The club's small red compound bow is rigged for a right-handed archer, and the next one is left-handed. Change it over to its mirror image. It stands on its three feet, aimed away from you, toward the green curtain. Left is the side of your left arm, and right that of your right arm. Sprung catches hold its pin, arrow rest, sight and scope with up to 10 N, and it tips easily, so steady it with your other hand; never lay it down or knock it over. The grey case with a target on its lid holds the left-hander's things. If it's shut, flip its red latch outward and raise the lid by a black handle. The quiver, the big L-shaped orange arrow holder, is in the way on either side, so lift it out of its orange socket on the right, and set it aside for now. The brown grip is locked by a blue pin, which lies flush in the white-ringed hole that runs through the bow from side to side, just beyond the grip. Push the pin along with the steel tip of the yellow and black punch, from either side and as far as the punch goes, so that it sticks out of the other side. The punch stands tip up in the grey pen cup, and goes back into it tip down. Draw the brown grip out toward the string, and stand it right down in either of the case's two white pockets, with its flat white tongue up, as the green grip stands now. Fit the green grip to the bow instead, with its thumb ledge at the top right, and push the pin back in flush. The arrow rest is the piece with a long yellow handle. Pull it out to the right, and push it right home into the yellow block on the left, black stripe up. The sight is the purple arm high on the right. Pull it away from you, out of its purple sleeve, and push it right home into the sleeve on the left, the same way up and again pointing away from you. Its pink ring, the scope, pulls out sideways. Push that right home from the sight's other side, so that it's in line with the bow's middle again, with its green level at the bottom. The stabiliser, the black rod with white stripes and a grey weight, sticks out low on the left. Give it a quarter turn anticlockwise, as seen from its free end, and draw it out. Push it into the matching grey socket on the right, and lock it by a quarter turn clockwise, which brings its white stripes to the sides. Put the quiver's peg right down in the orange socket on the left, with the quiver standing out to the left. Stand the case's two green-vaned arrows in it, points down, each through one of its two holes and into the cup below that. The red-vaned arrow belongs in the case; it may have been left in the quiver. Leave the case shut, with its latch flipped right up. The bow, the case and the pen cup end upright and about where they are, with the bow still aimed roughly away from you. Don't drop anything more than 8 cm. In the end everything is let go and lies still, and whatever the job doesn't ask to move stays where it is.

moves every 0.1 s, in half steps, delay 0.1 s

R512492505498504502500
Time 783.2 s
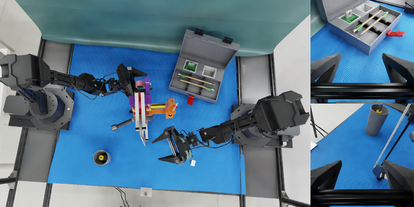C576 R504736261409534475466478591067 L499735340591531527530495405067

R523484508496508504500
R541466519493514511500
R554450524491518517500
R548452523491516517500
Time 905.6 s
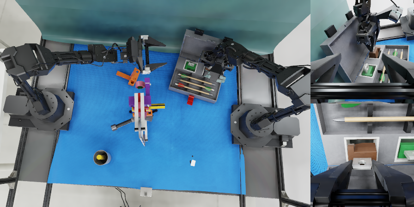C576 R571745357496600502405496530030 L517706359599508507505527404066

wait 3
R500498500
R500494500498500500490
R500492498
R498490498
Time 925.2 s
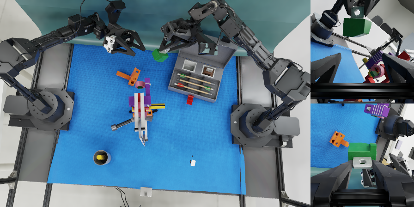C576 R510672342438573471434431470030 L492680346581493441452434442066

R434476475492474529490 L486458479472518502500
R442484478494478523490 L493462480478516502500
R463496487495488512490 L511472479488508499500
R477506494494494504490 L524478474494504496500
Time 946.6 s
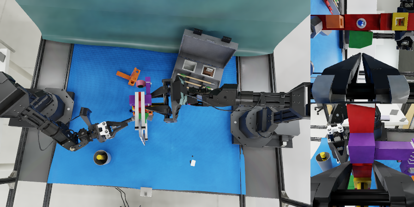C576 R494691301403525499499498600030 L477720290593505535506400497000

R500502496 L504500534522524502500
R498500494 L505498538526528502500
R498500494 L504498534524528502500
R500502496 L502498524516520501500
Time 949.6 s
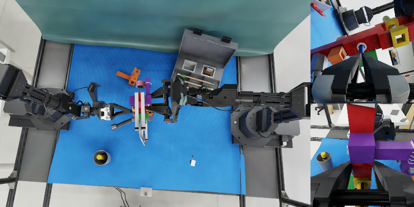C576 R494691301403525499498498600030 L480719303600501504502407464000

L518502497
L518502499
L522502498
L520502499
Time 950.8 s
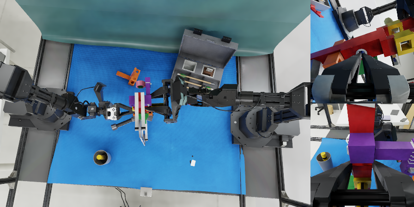C576 R494691301403525499498498600030 L486719303600501503502407463000

L518500499
L514502499
L510502499
L508500499
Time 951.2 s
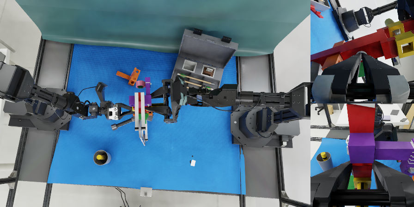C576 R494691301403525499498498600030 L488719303600501504502407463000

L508500499
L508500499
L508500499
L508500499
L508500499
L508500499
L508500499
L500500500
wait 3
R500502500500500500521 L490498499
R500502498498500500521 L478498500
R500500500500500500518 L458498495
R501496514 L445496494
R501496516 L453490489510504499500
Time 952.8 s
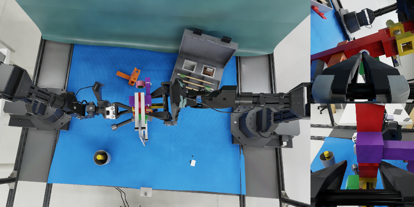C576 R494692299403525497496499600050 L483720304600502505503407464000

R501496514 L463488491520504501500
R521490515 L480488495526502502500
R541488513 L487490493528502502500
R565480509504504498500 L493492492526504504500
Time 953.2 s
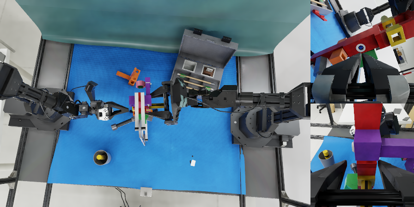C576 R495692300403526497497498600050 L478718304600501504503412454000

R579480504508504497500 L493492492526504504500
R562484503508502497500 L496496494518504503500
R548500499520504495500 L496496494518502503540
R540512493533508490500 L496494494524504502540
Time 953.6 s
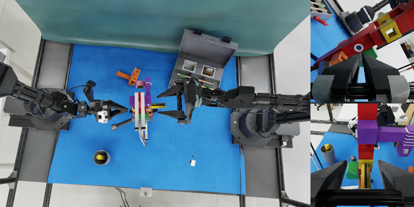C576 R506690300404528500498495600050 L478716303600503504504419442005

R537514487539508487500 L496490494528504502540
R535516479539506487500 L498490494528504502522
R531514488539508491488 L498490496526502502508
R527510492544508493488 L498490496526502502500
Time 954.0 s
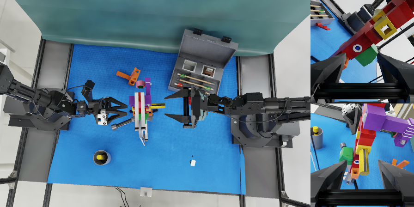C576 R512693298407534511502473596048 L477715303600504503504429429051

R520508495550506494493 L500488496526502502500
R516508493548504497500 L500486494526502502500
R509512491544506497500 L502484494526502500500
R505514492544506497500 L501484492526504500500
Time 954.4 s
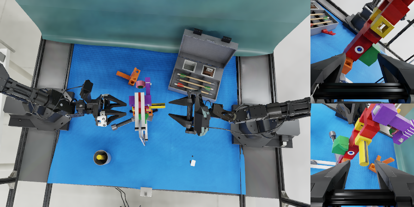C576 R516695297409533524503448585039 L477714304600506504506442419051

R503516490544508497500 L503484492526504500500
R503516492544508497500 L503482492526504500500
R506512496544510497500 L503482492526504500500
R506508498544510497500 L503480492526504500500
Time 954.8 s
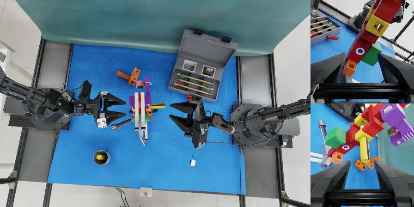C576 R516698295411528536505428569039 L476712304600507503506457410051

R506508500544510497500 L503480492526504500500
R506506500546510497500 L503482492526504500500
R504506502546510497500 L503480490524504500500
R504504502544510497500 L505480492524502500500
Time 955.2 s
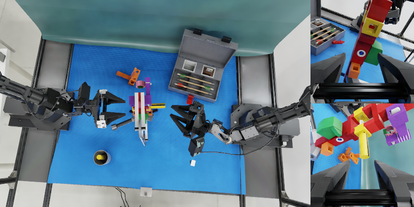C576 R517700296414520547506412548039 L476710304600508504506473404051

R502504502544510495500 L505480490524504500500
R500504500546510495500 L503480490526504500500
R498504498544510497500 L503482492526504500500
R498500496544510497500 L503480490524504500500
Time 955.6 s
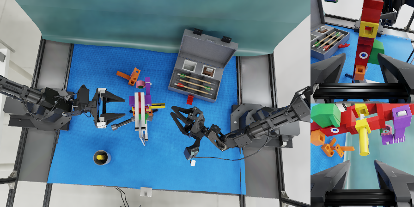C576 R518702297418510557504403523039 L476708304600509504505490401051

R497496492538506497500 L505482490520504499500
R497494490530504500500 L505482488516504499500
R497490492516502503500 L505486490508502497500
R497490492508500505500 L503488490
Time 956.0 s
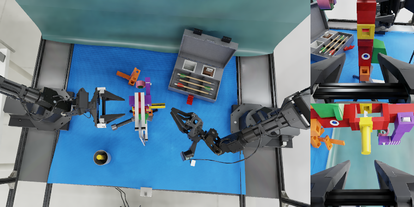C576 R518704297421502562500400503039 L476707304599510505504502400051

R496488494504500506500 L505488490
R495488492 L505490490
R495488492 L505488490
R495488492 L504494494
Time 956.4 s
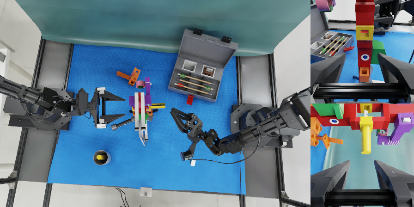C576 R518704297422500562500400500039 L476706303599509504504503400051

R496490494 L502496498
R498494496
hold
hold
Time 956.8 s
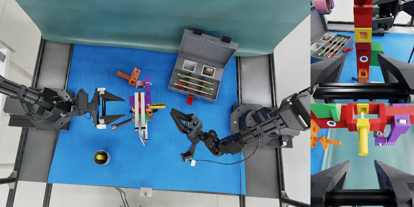C576 R517703296422498562502400499039 L476705303600508504504503400051

hold
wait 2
R490500507 L514502499
R483500513498498498500 L530504500
R475502520 L540506503
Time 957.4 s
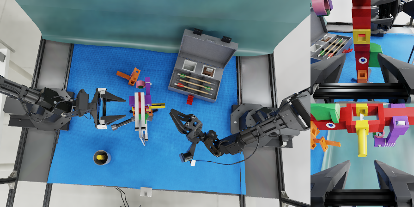C576 R516702295421498561502400500039 L478705302600508503503503400051

R476500528 L543508507
R478500524 L537506509
R481500519 L531504508
R485500515 L523504508
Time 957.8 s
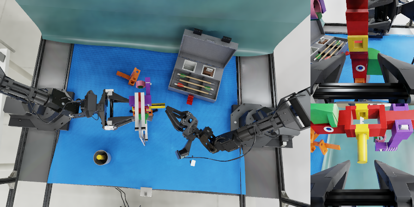C576 R513702298420499560502400500039 L484706301600508502502503400051

R489502515 L519504511
R489502515 L519504511
R489500515 L519506511
R489500515 L519504511
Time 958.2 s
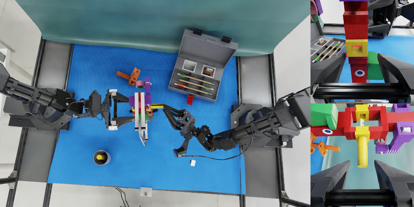C576 R510702299420499560502400500039 L488706301600508502502503400051

R491500515 L517504511498496502500
R495500512 L511502511
R497502512 L505504512
R499500508 L503506510
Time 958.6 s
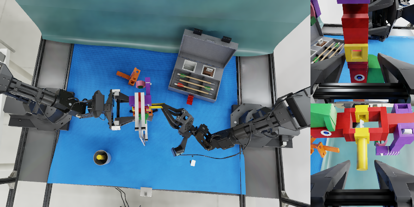C576 R509702300420499560502400500039 L490706301600508502502503400051

R501500508 L501506510
R501500508 L501504510
R501500508 L501504510
R501500508 L501502508
R500500504 L500502506
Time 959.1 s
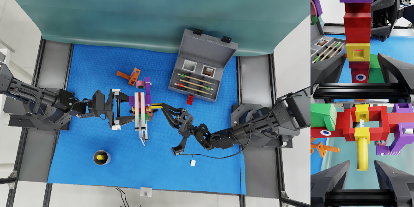C576 R509702301420499561502400500039 L490706302600509503503503400051

hold
hold
R500500502500498500462 L500500500500500500460
R500500502500498500462 L500500498500502500460
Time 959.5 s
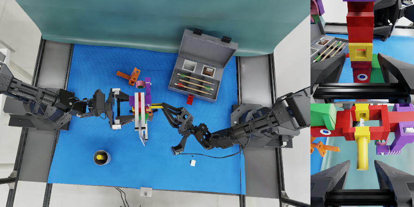C576 R509703301421499561502400501032 L490706303600509504504503400045

R500500500500498500476 L500500498500502500462
R502500500498500500484 L500500498500502500471
R502498500500500500484 L500500496500502500471
R502498500500500500484 L500500496500500500471
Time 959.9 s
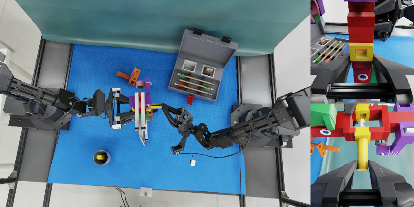C576 R509703301421499561501400501017 L490706303600509504504503400030

hold
L500500496
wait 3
R504498500
R508498501
R512498501
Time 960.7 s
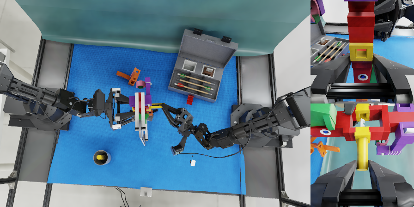C576 R509703301421500561501400501017 L490706303600509504504503400030

R514500501
R516500501
R516500501
R516498501
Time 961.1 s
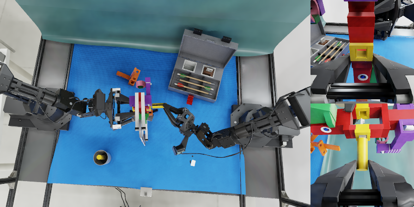C576 R510703302420500561501400501017 L490706303600509504504503400030

R516500501
R518500501
R522500502
R524500502
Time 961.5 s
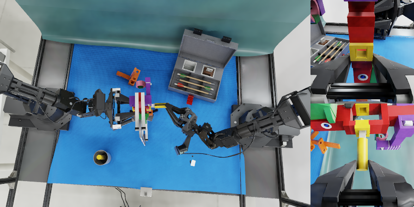C576 R513702302421500561501400501017 L490706303600509504504503400030

R526502502
R526502498
R524504498
R526504500
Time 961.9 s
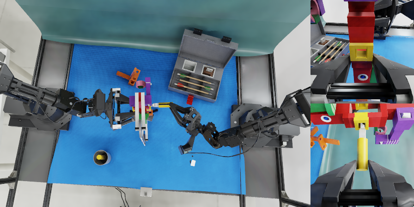C576 R516702302421500561501400501017 L490706303600509504504503400030

R526502498
R516504499
R514506499
R516508499
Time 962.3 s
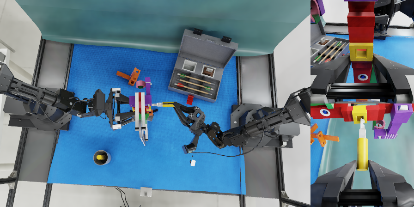C576 R520701303421499561502400501017 L490706303600509504504503400030

R516508497
R516508495
R518508497
R516508497
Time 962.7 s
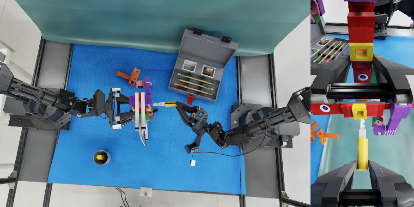C576 R522701303421499561502400501017 L490706303600509504504503400030

R510508495
R506510496
R504510496
R502508496
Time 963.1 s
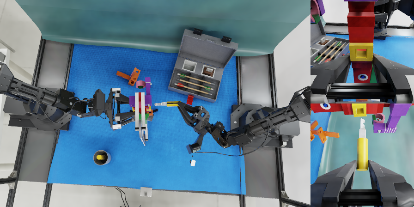C576 R524701303421499561502400501017 L490706303600509504504503400030

R502508496
R502506496
R500506498
R500504498
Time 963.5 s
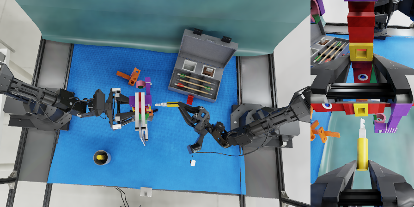C576 R524702303421499561502400501017 L490706303600509504504503400030

hold
hold
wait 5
R508500493500498500490 L500500500500500500521
R515498485500494500490 L500498500500502500521
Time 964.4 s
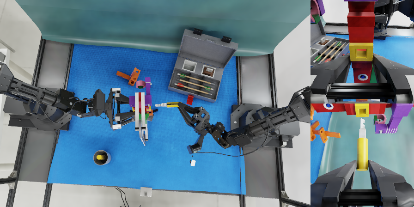C576 R524703302421499561501400501017 L490706303600509504504503400031

R512494473502484502490 L500500500500500500517
R508490467502476504490
R497490460502470504490 L500498504
R489488457502470504490
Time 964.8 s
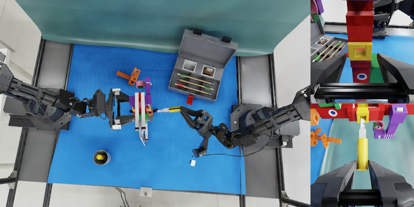C576 R526702298415498552502400499017 L490707302599509504504502400049

R485488453504468504490 L482496501
R483488453504468504490 L462494501
R481488455502468504490 L437490493506502500500
R481488461502470504490 L425486485510506497500
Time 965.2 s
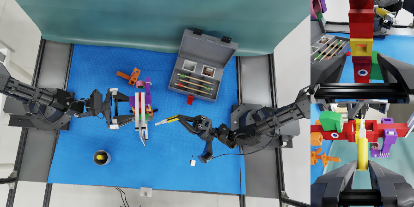C576 R523701289406496534504400498017 L486706303599509504504503400049

R484488467504472506490 L442484472520512497500
R484486467504472506490 L467484462530516494500
R484488467504472504490 L487484455536518493500
R486490469504472502490 L493484452538520493500
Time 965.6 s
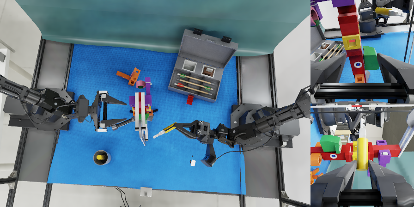C576 R520700281401492515507400497017 L478703297600506498497517401049

R486488473504472504490 L496480450537520491495
R486486473504472504490 L500476450537520489495
R488484473504472504490 L504474450537520489500
R486482475504472504490 L508472447537520487500
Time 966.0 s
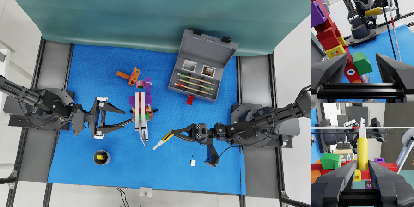C576 R518699274400492496508400497017 L477700289599503487487540409045

R486478475504472506490 L512472447537518487500
R482472475504472506490 L516474447537518489500
R480472475504472506490 L518478449537518489500
R480472475506472506490 L518478449537518489500
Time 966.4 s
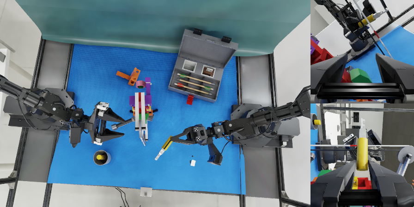C576 R516698268403491476510401496017 L478695279597500476481562423045

R478472476506474504490 L520478448537518489500
R478470474506474504490 L520478448537518489500
R476468474506474504490 L520478448537518489500
R474466476504474504490 L522476448537518489500
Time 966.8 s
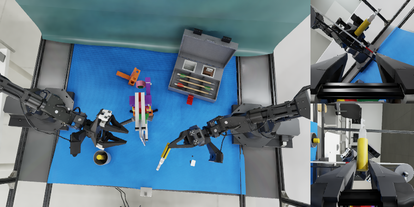C576 R514695262409492458511401495017 L481692270594500466479579443045

R472466474504472504490 L524476446537518489500
R472462472504472504490 L524474446537518491500
R470458470506472504490 L526474444537518489500
R470458470506474506490 L528472444537518489500
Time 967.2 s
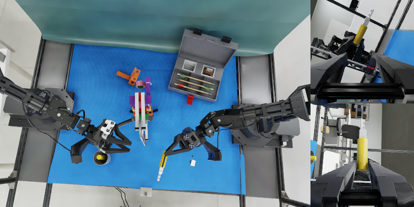C576 R511692256419495441511401495017 L484688261590504456480592467045

R468454470504474506490 L534468441537518489500
R466454470504474504490 L538466441537518489500
R466454470504474504490 L544466437535516487500
R466454470504476504490 L548464438535514487500
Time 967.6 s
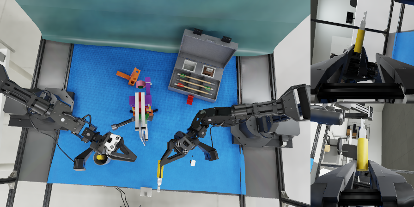C576 R507687248432498427511401493017 L489684250585509448484598492045

R473462486502486504490 L535472455523508490500
R477464490500490506490 L529476464518506493500
R479464489500490506490 L532476466516506493500
R482468495498494504490 L524478474510504495500
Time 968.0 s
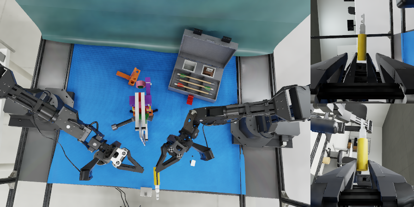C576 R504685244441500419511401491017 L494681242582514445490599510045

R488472501 L523486480
R490476505496502506490 L527490482
R490476505496502506490 L521492486
R490474507496502506490 L519492487
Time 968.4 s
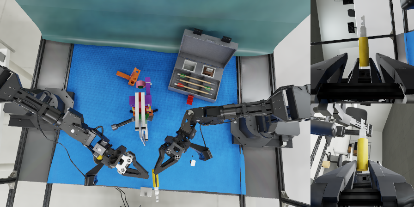C576 R503684243443501418511401491017 L498681239581515444492599514045

R492474507496504506490 L519490487
R492480507498504504490 L519490487
R496486506 L517490487
R498488506 L513488491
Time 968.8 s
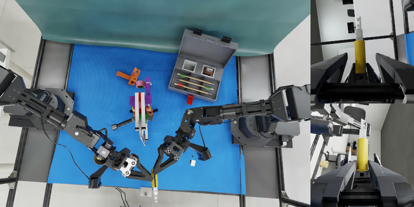C576 R503682243443500418512401492017 L501681237581515444492599514045

R500490504 L513488491
R500492504 L515488491
R500492502 L513488491
R502496500 L510488493
